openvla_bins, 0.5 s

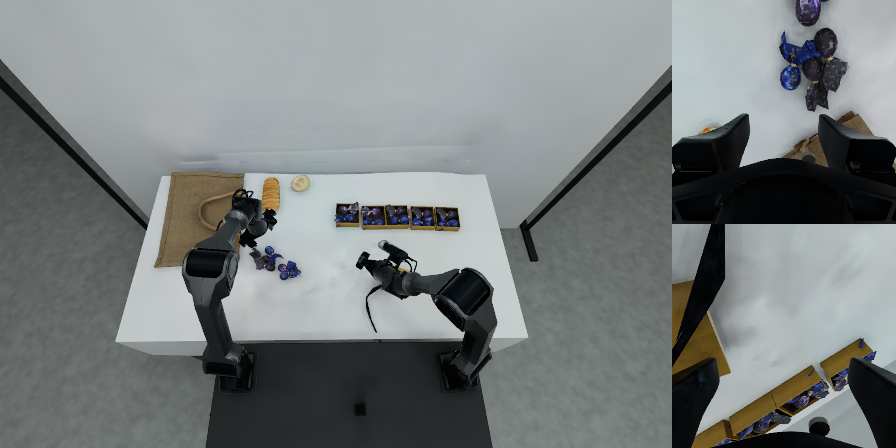R 125 134 1135, -17 -12 98, -85 -49 -20, 96. L -245 36 1150, -3 36 93, -63 71 -30, 66. Camera 1141, 0 -48 -88

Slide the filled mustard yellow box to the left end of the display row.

148 157 123 136 166 114 248 128 128 128 128 128 128 172
